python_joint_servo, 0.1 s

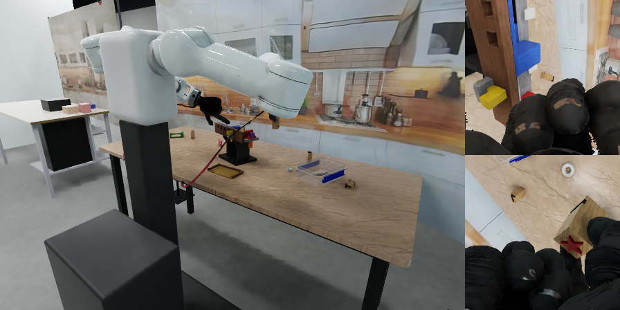R joints -81 -17 75 -126 -45 -10 46, 423 -264 258, -2 -2 -100, -96 -27 3, 20, tips -5 -133 192, -9 -165 190, 6 -121 123, 17 -127 123, 27 -118 106. L joints -18 -50 51 -121 69 21 -11, 429 30 214, 56 0 -83, 24 -96 17, 68, tips -28 101 198, -27 180 202, 3 115 136, 20 117 137, 34 114 113. Camera -528 -766 485, 75 57 -34, 60 -80 0
right.servo_j([-1.419, -0.292, 1.314, -2.200, -0.780, -0.179, 0.802])
right.gripper.move(0.020)
right.move_thumb(-0.005, -0.133, 0.192)
right.move_index(-0.009, -0.165, 0.190)
right.move_middle(0.006, -0.121, 0.123)
right.move_ring(0.017, -0.127, 0.123)
right.move_little(0.027, -0.118, 0.106)
left.servo_j([-0.316, -0.869, 0.892, -2.108, 1.198, 0.366, -0.196])
left.gripper.move(0.068)
left.move_thumb(-0.028, 0.101, 0.198)
left.move_index(-0.027, 0.180, 0.202)
left.move_middle(0.003, 0.115, 0.136)
left.move_ring(0.020, 0.117, 0.137)
left.move_little(0.034, 0.114, 0.113)

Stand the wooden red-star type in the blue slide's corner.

right.servo_j([-1.270, -0.435, 1.214, -2.155, -0.820, -0.307, 0.841])
right.gripper.move(0.000)
right.move_thumb(-0.006, -0.132, 0.192)
left.servo_j([-0.274, -0.869, 0.918, -2.187, 1.277, 0.501, -0.345])
left.gripper.move(0.070)
left.move_thumb(-0.027, 0.101, 0.198)
left.move_index(-0.027, 0.179, 0.202)
left.move_little(0.033, 0.114, 0.113)
